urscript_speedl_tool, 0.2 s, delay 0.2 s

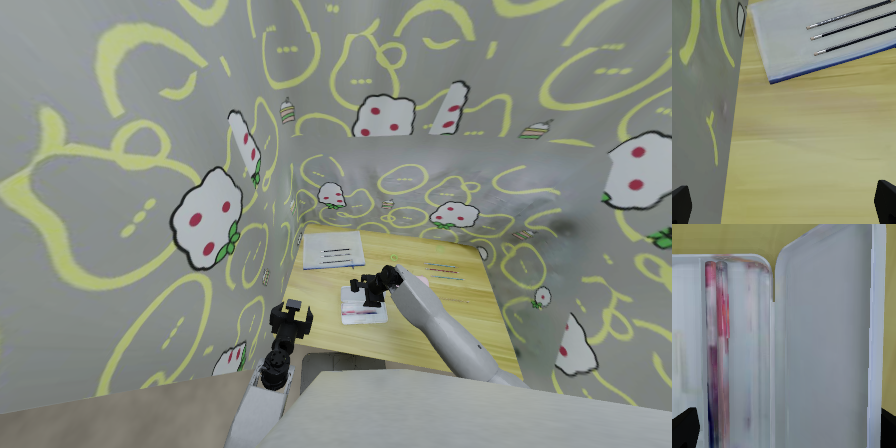R 129 823 216, -37 93 -7, -4 6 100, 80. L -135 717 146, 4 59 81, 98 15 -16, 89. Base. Camera 910, 1 82 58, 100 -1 0

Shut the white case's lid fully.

speedl(in_tool([0.007, -0.072, -0.005, -0.26, 0.01, -0.11]), a=5) # right
rq_move(26) # right
speedl(in_tool([0.000, 0.000, 0.000, 0.00, 0.00, 0.00]), a=5) # left
rq_move(3) # left
set_base([0.000, 0.000, 0.00])
